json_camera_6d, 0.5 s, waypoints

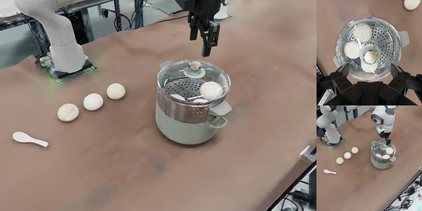R 119 -175 681, -1 69 72, -28 -69 66, 85. Camera 718, 1 -69 -72
{"arm": {"position": [0.119, -0.175, 0.681], "rotation": [-0.959, 0.194, -0.206, -0.282, -0.695, 0.661], "gripper": 0.085}}

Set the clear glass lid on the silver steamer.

{"arm": {"position": [0.119, -0.176, 0.679], "rotation": [-0.957, 0.200, -0.211, -0.290, -0.692, 0.661], "gripper": 0.085}}
